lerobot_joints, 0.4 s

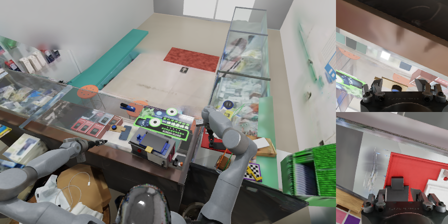R joints -129 -63 56 63 43 -18 -67, 581 -410 62, -3 -22 -98, 99 -12 0, 49. L joints 106 34 -35 -96 45 -14 -4, 606 358 85, 61 -29 -74, 9 95 -30, 67. Camera -105 -49 1154, 67 -5 -74, -6 -100 1
{"right_j1.pos": -128.7, "right_j2.pos": -62.8, "right_j3.pos": 56.0, "right_j4.pos": 62.7, "right_j5.pos": 43.3, "right_j6.pos": -17.7, "right_j7.pos": -67.1, "right_grip.pos": 48, "left_j1.pos": 105.7, "left_j2.pos": 34.1, "left_j3.pos": -35.5, "left_j4.pos": -95.5, "left_j5.pos": 44.6, "left_j6.pos": -13.9, "left_j7.pos": -4.0, "left_grip.pos": 66}

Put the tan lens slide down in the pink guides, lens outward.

{"right_j1.pos": -128.7, "right_j2.pos": -62.8, "right_j3.pos": 56.0, "right_j4.pos": 62.7, "right_j5.pos": 43.3, "right_j6.pos": -17.7, "right_j7.pos": -67.1, "right_grip.pos": 49, "left_j1.pos": 127.5, "left_j2.pos": 43.5, "left_j3.pos": -56.3, "left_j4.pos": -77.0, "left_j5.pos": 54.5, "left_j6.pos": -18.5, "left_j7.pos": -1.4, "left_grip.pos": 67}
